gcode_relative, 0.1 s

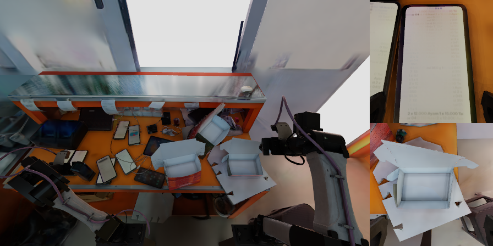R 274 -354 311, 50 0 -87, 0 -100 -1, 90. L 317 701 35, 61 4 -79, 4 -100 -1, 89. Camera -74 18 846, 67 1 -74, 1 -100 0

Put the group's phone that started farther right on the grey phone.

T2 G91 G1 X-0.5 Y0.3 Z0.5 A0.0 B0.0 C0.0 S89.6
